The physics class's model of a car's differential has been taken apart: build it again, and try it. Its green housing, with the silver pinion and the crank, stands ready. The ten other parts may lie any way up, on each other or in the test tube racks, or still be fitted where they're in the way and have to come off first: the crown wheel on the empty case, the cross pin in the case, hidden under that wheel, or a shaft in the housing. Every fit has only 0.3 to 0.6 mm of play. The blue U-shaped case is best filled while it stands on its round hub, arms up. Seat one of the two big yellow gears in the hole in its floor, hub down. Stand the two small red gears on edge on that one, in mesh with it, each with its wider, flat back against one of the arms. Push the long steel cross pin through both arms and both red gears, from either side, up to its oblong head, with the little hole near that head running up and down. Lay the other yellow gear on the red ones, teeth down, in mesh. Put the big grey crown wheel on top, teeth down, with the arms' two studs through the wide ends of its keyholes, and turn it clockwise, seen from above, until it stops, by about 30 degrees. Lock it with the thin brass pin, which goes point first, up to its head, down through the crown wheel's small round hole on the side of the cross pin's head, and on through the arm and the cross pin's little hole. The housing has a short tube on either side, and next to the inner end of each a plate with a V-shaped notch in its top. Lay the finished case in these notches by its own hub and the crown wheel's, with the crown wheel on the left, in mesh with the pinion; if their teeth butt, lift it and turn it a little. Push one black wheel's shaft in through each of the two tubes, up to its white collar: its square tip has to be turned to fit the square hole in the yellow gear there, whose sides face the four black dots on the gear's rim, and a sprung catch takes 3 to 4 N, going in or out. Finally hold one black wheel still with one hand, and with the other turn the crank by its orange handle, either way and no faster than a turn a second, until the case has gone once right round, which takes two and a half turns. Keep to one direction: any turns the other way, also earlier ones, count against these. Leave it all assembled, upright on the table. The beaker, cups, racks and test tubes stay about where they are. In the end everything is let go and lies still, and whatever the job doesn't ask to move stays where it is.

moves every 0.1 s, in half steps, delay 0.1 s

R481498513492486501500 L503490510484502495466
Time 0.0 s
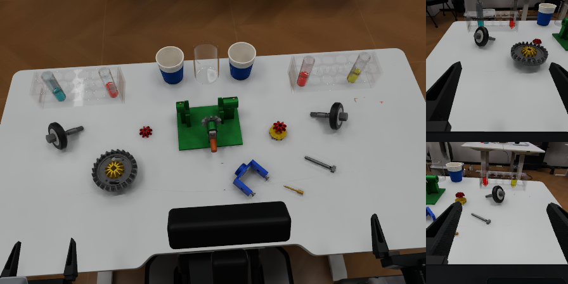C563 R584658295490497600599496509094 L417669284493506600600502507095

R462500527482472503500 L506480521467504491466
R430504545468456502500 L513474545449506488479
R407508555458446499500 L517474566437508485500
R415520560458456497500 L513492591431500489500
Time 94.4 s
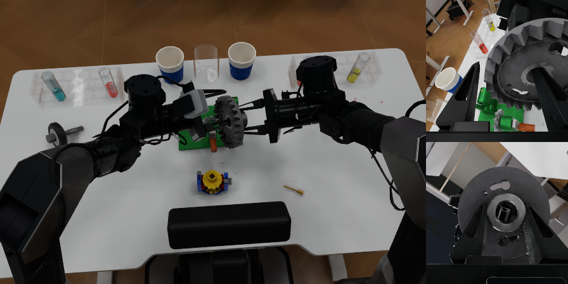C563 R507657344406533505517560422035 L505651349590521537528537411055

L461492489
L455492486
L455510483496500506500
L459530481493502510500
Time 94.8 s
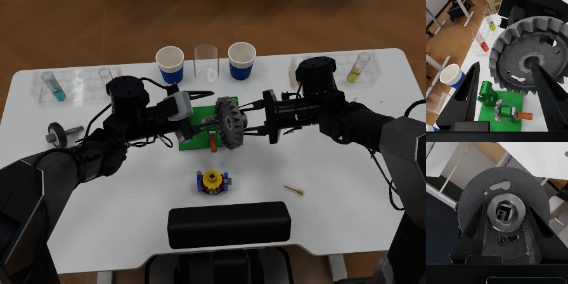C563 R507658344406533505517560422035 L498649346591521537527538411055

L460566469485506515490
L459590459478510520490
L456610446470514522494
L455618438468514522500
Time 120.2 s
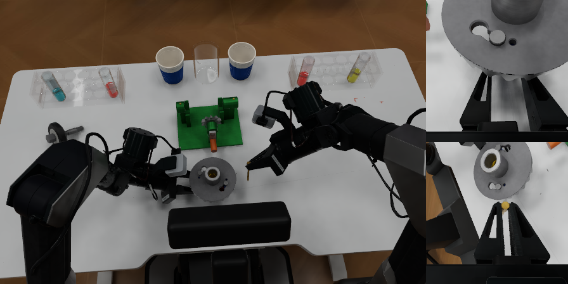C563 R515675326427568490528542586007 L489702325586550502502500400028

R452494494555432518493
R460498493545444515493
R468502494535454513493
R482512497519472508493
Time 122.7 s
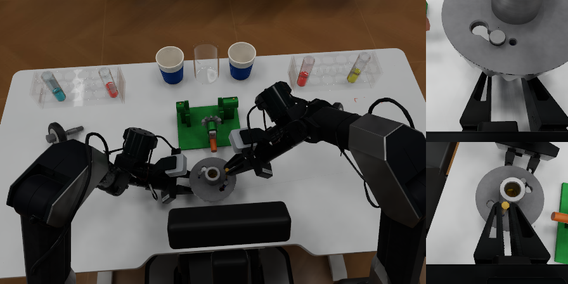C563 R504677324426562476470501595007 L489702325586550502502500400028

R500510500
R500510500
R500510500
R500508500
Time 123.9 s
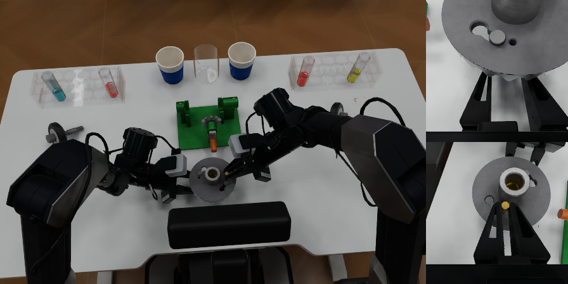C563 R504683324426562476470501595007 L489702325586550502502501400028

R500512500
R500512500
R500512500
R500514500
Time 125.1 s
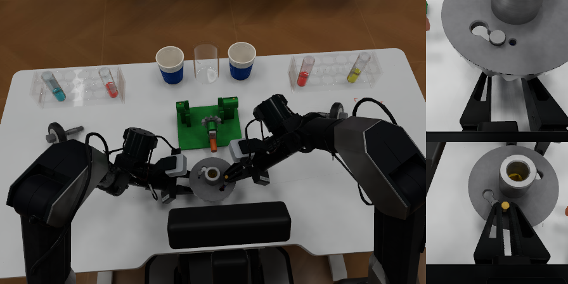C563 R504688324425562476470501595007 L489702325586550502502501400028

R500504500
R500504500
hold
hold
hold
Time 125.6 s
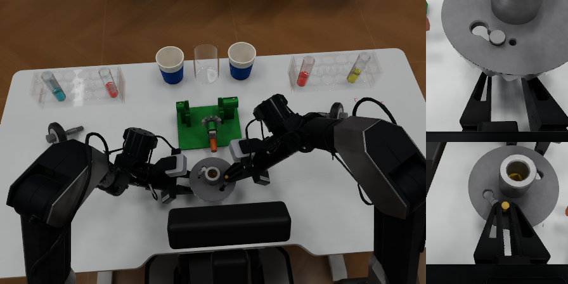C563 R504688324425562475470502595007 L489702325586550502502501400028

R500502500500500500514
R500502500500500500506
hold
hold
hold
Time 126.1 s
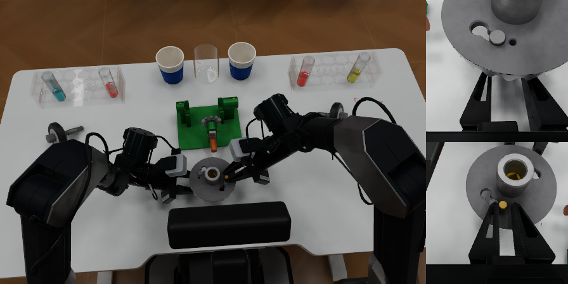C563 R504688325425561476470501595013 L489702325586550502502501400028

hold
L500500500500500500514
L500500500500500500511
L500500502500500500509
hold
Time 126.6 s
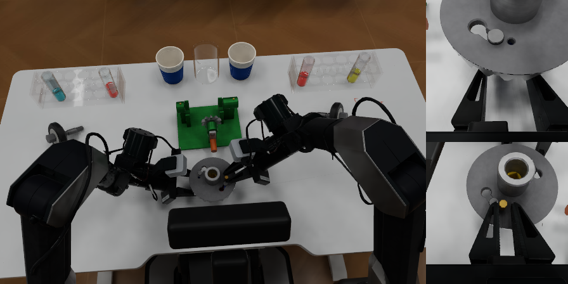C563 R504688324425562476470501595013 L489702324586551502502500400038

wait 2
R514486505 L482488501
R529474510 L462476501
R542470529492520497500 L455460507504494500500
R548470552487542493500 L461452513508490501500
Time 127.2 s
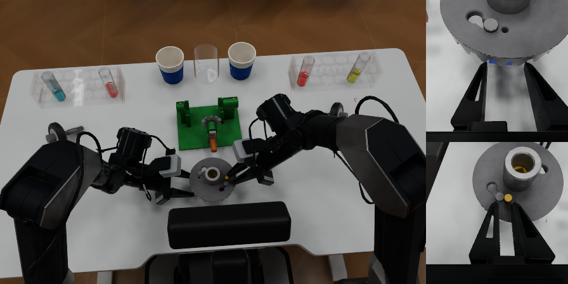C563 R507688324426563474471504596013 L484700324586551501502499400038

R559476567479564492523 L463424513516482501510
R570482578471580492523 L459400513522474502510
R582488581466586493512 L469376510529474492506
R586488581466590497500 L481368509531478484500
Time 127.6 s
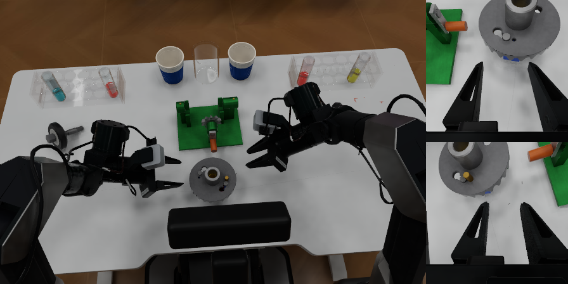C563 R518685337424565497518525595034 L477684326585550518516510402047

R592490575467592506500 L504362504530490472500
R597488570469592510500 L522354502529502464500
R602488562469592514500 L533370492525514464500
R602484558470590520500 L537386485523522468500
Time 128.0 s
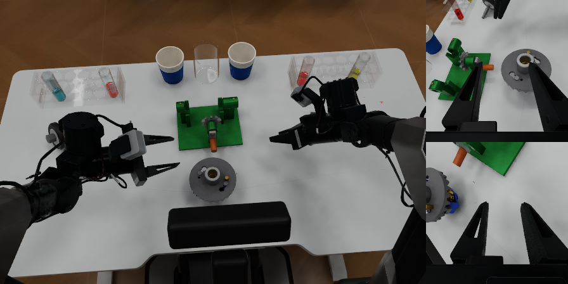C563 R536684352431567528569549554035 L479657327591528530524522406048

R606484550474590526500 L535420485516526473500
R611486547476592528500 L533448487512526477500
R614490537477590532500 L528504498501522486500
R612492533481588537500 L526546506494520494500
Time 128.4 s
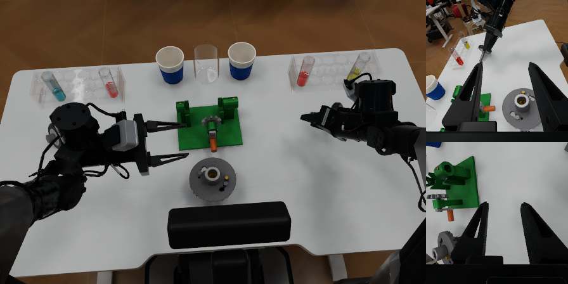C563 R556683361446564554572569491035 L485642324599507515513529405048

R602504524485578533500 L521592514482516503500
R589510517488566531500 L519620517477512506500
R573524510488554527500 L511638513473510508500
R567536509488546523500 L508646507473508510500
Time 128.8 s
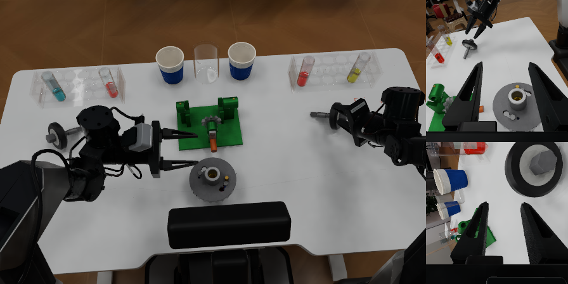C563 R574685366464561570538579451035 L489659326600508504502518402048

R552538504488536519500 L502630498475506508500
R540528501493528513500 L499610492477504506500
R522510502497514508500 L499578490484504505500
R512500501 L499554492490502503500
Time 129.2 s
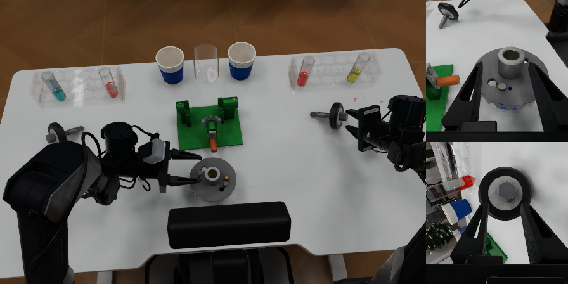C563 R582692367473563573516578439035 L490683326599514498498502400048

R508494503 L498524496
R506494502 L500508498
R506494502
R506494502
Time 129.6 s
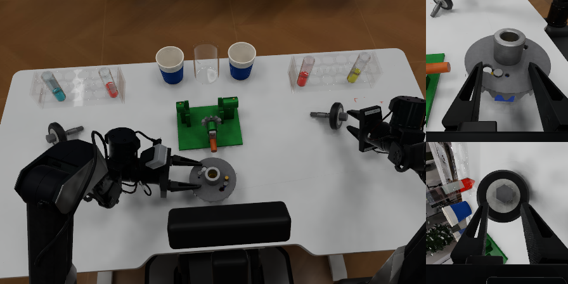C563 R583692367473563573515578439035 L490687325599515497497499400048

R504494500
R502496500
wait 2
L506500498500504500500
L512498497500508500500
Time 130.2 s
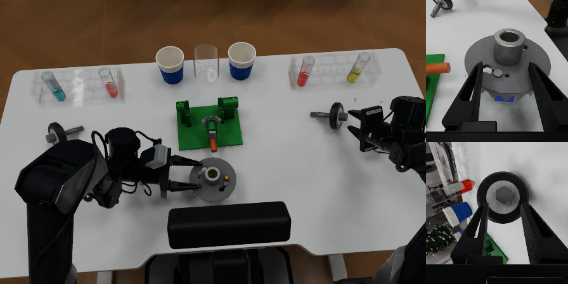C563 R584692367473563573514578439035 L490687325599515497497500400048

L518498495500508500500
L520498496502508500500
L524502496
L528504496
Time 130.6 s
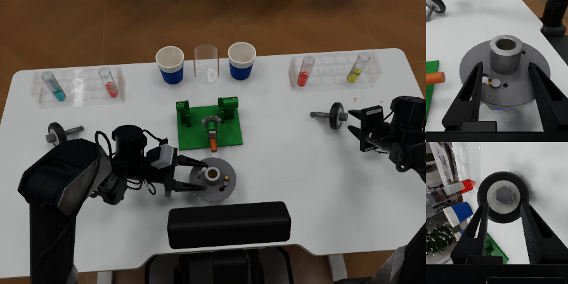C563 R584692367473563573514578439035 L493687324599515492492501400048

L524506496
L518504497
L508502501
hold
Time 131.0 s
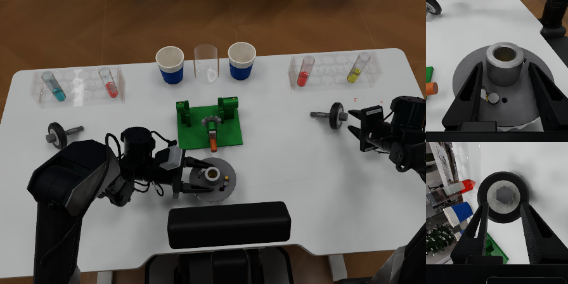C563 R584692367473563573514578439035 L497688323598515491491501400048

hold
hold
L500500502500500502460
L500500502500500502460
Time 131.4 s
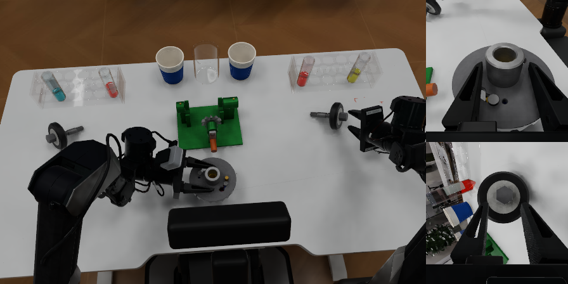C563 R584692367473563573514578439035 L497688324598515491491501400042

L500500500498500500466
L500500498500500500466
L500500498500500500466
hold
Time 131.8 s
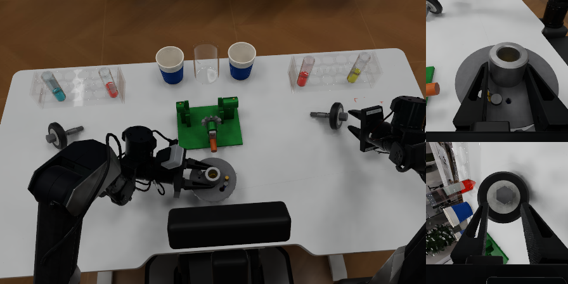C563 R584692367473563573514578439035 L498688324598515491491500400036

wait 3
L500480500
L500460500
L504448526492490501490
L510436557488482501490
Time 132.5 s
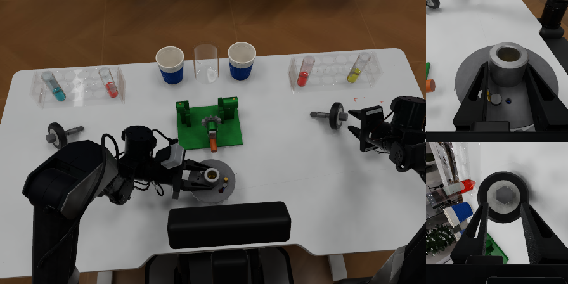C563 R584692367473563573514578439035 L497687324598518492493493400036

L509420587480470500490
L506408601472462500490
L498392604474458496490
L494382600475458492490
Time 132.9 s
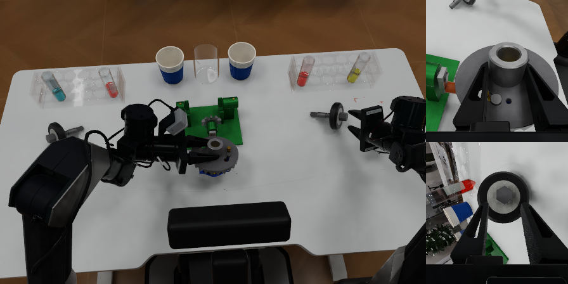C563 R584692367473563573514578439035 L499677340597523511518469407036

L489376593473456486490
L485372589471456484490
L480372583467452479490
L476370582462448475490
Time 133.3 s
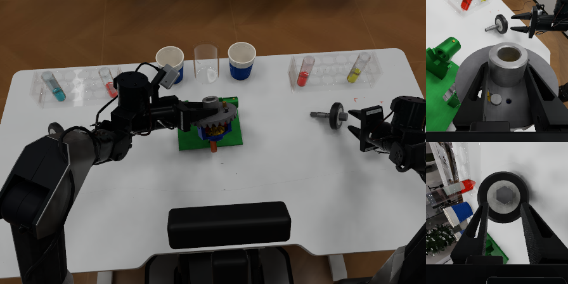C563 R584692367473563573514578439035 L497663356591525532541445427036

L476386572458446473490
L477402566456446473490
L482432555454448474490
L488452547454448474490
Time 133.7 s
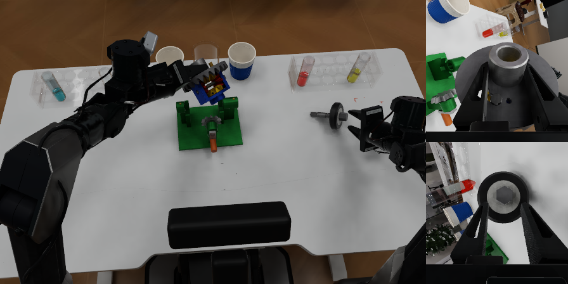C563 R584692367473563573514578439035 L490648372573533559551416483036

L495486536452448476490
L498506530451446480490
L500532520453444484490
L503546514455442488490
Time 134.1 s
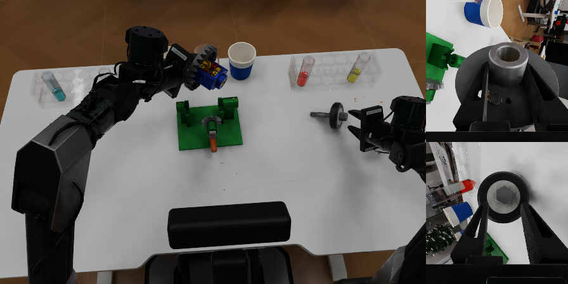C563 R584692367473563573514578439035 L487654379550553568535415540036

L498558500458440493490
L495560492462436497490
L491548485474442500490
L491538487486448501490
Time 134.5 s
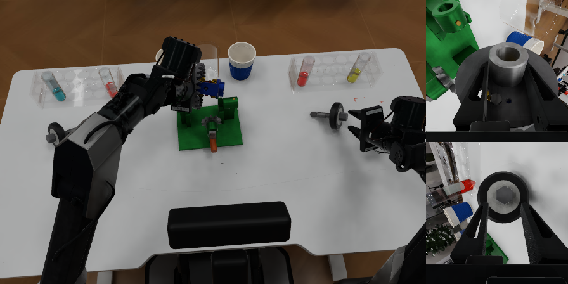C563 R584692367473563573514578439035 L484673377519576562506436577036

L496520494496470500490
L502508502504490498490
L503488508508496495490
L501476508508498495490
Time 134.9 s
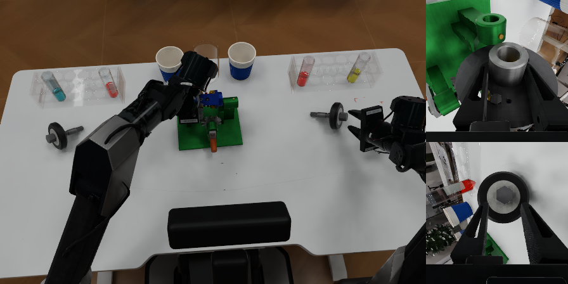C563 R584692367473563573514578439035 L483681374505581558494442581036

L501476508506498494490
L501476508506498494490
L501476508506498494490
L501476508506498494490
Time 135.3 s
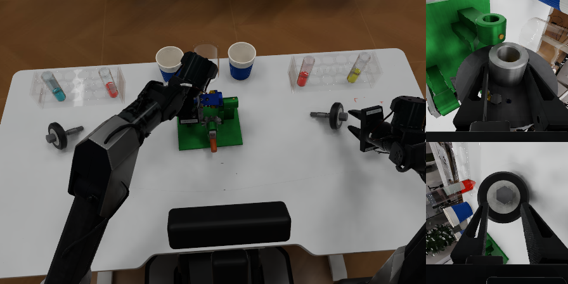C563 R584692367473563573514578439035 L483681374505581559493442581036

L502478506506500496490
L502480506506500496490
L500486504
L498496502
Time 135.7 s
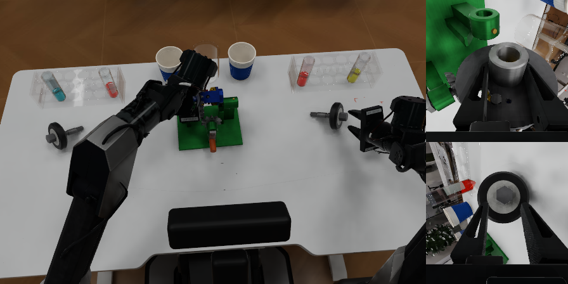C563 R584692367473563573514578439035 L483679375507579561492440579036

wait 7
L500502502
L500506502502500498490
L500510502
L500510500500502498490
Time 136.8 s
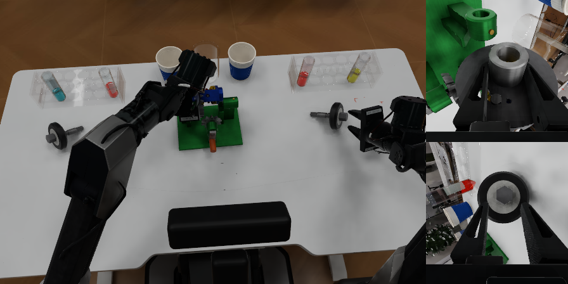C563 R584692367473563573514578439035 L483680376507578562491439579036

L500506500
L500504500
L500506500
L502508500
